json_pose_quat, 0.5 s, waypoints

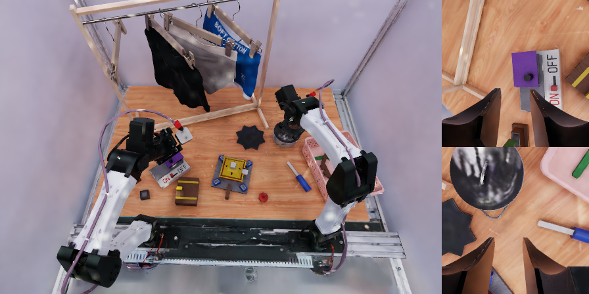R 376 -221 170, 42 -36 -84, -71 -71 -5, 29. L 264 236 228, 65 -37 -67, -73 -54 -41, 31. Camera -165 40 956, 51 2 -86, 2 -100 -1
{"right": {"position": [0.376, -0.221, 0.170], "rotation": [0.086, 0.882, -0.374, 0.274], "gripper": 0.029}, "left": {"position": [0.264, 0.236, 0.228], "rotation": [0.011, -0.778, 0.478, -0.408], "gripper": 0.031}}

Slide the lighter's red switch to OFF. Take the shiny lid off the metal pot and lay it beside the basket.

{"right": {"position": [0.447, -0.217, 0.118], "rotation": [0.125, 0.841, -0.476, 0.224], "gripper": 0.028}, "left": {"position": [0.252, 0.235, 0.193], "rotation": [0.047, -0.706, 0.635, -0.310], "gripper": 0.030}}
